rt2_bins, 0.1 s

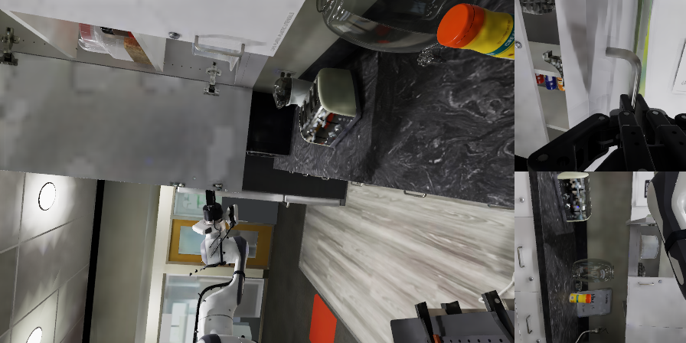R 665 325 585, 60 -77 21, 79 62 0, 9. Camera 133 -606 569, 53 83 -15, 1 -19 -98

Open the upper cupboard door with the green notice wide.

0 129 130 128 128 128 127 254
